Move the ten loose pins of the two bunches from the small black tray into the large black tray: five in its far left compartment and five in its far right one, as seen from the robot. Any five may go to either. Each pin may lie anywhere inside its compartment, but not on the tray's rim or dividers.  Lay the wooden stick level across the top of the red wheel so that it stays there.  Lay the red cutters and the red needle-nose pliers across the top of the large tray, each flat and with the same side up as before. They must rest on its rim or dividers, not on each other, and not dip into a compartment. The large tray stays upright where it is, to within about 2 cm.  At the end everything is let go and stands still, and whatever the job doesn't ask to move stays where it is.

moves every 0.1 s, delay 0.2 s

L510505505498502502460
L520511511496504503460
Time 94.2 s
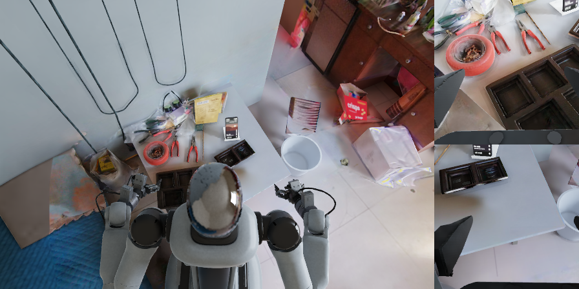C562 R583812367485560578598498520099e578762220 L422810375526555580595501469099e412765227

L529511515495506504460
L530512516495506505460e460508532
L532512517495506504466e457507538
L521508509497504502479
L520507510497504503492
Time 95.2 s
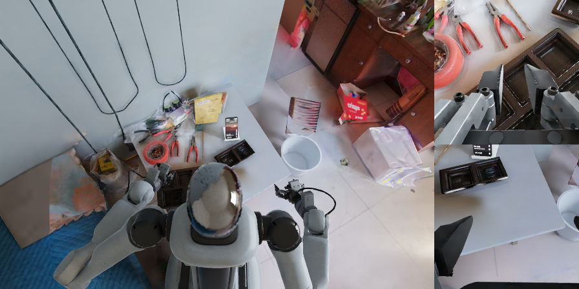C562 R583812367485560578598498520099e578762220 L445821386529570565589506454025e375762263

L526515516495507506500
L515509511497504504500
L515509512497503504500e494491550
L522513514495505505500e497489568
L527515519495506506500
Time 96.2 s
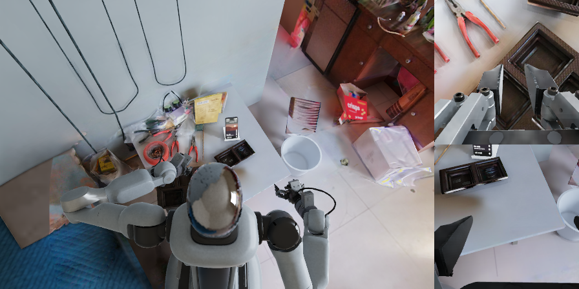C562 R583812367485560578598498520099e578762220 L467834397528583548579508440025e368753321

L512509515498503504500
L521514514495505505500e525483549
L527514519495506505500e533480557
L512509516498502504500
L512510514497502504500
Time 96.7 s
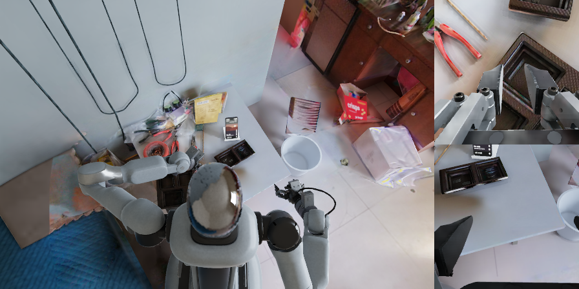C562 R583812367485560578598498520099e578762220 L480840403527589538573508432025e379748345

L521514514495504505500e534484539
L528514520495506505500e543477545
L512509516498503504500
L511509516497502504500
L520514515495504504500e541482529
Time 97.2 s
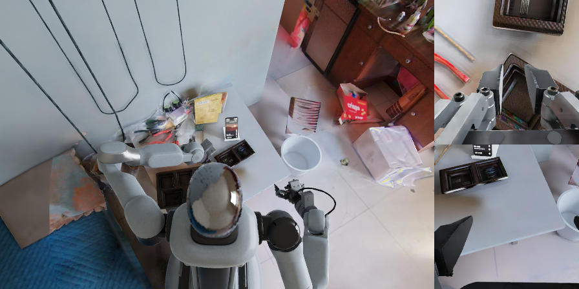C562 R583812367485560578598498520099e578762220 L491845409523593530567507426025e396740364

L528513521495505505500
L511509517498502504500
L512509517498502504500
L519514515495504505500e551479520
L525511520496505504500e559478519
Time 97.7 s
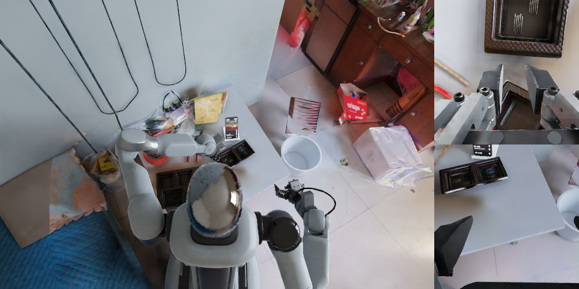C562 R583812367485560578598498520099e578762220 L501851415518596521561505421025e414734376

L511507521499502504500
L505510516499501503500
L508512509e528497504
L507513507499501502500e527497503
L504509508
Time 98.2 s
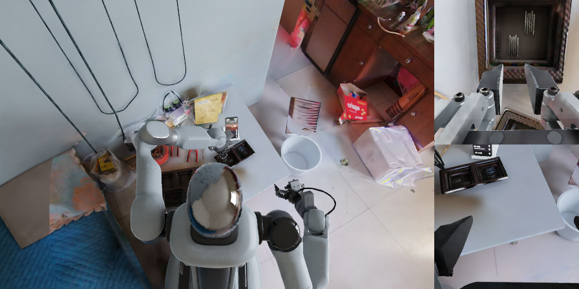C562 R583812367485560578598498520099e578762220 L511857420515598513556503417025e434728382

L504507508499501501500
L503507504
L503506504e515497501
L503505503500500501500e516496501
L502504504
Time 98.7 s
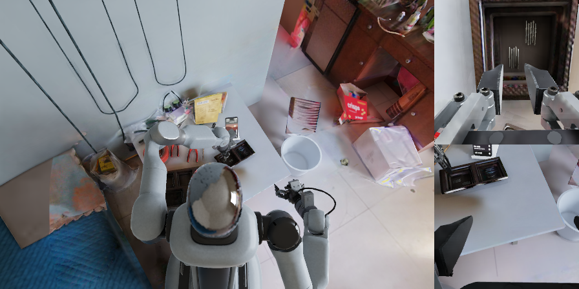C562 R583812367485560578598498520099e578762220 L514861422513598511554502416025e443729382

L503504504499501501500
L501504502
L501502502
hold
hold
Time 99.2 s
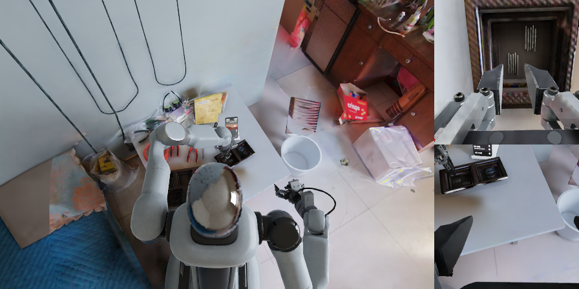C562 R583812367485560578598498520099e578762220 L515863423512599510553502415025e448729382

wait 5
L499503499
L499505498
L499506498
L499505499
L499505500
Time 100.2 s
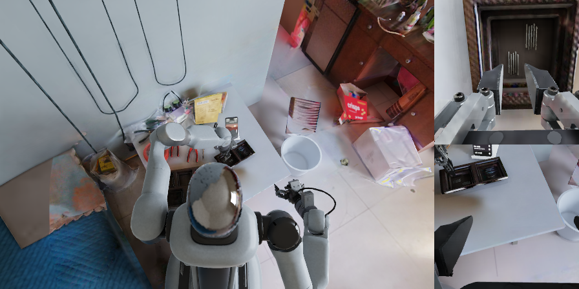C562 R583812367485560578598498520099e578762220 L515864423512599510553502415025e448730382

L499505500
L499505500
L500506500
L500505500
L500505500
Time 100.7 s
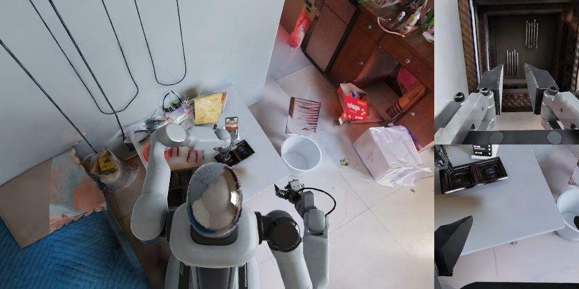C562 R583812367485560578598498520099e578762220 L514867422512599510553502415025e449731382

L500506500
L500506500
L500505500
L501504501
L501504501
